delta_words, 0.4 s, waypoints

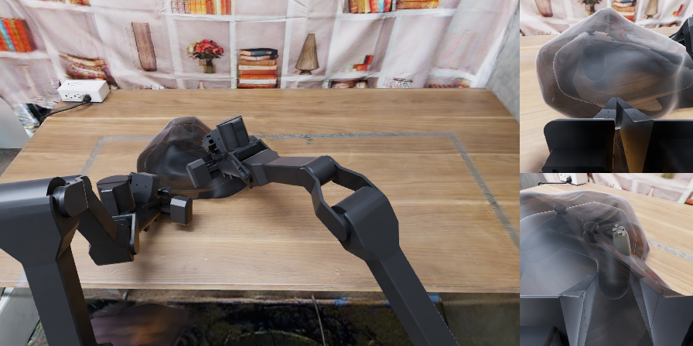R -124 597 635, -49 53 69, 81 0 59, 34. L -234 613 542, 24 37 90, 97 1 -26, 0. Camera 638, -1 72 70, 100 1 0

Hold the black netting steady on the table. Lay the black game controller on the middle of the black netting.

R down 1 near 1 tipaway 0 open 18 L down 4 near 2 tipnear 2
